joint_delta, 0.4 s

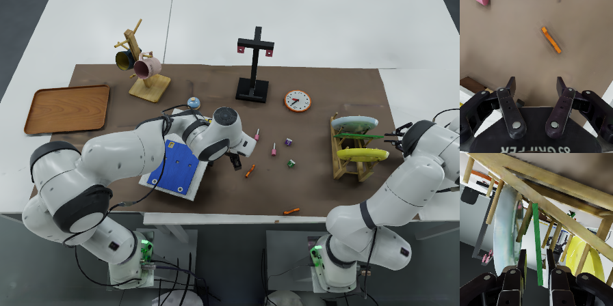R joints -33 34 -26 -102 56 63 6, 423 -641 112, 16 96 -23, -94 7 -35, 23. L joints -37 -3 -23 -132 -2 136 18, 319 -7 103, 5 -8 -100, -95 -32 -3, 66. Camera -168 -4 1145, 44 1 -90, 2 -100 0

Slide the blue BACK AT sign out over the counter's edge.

R498500500500500499500499 L481309563354435419857501
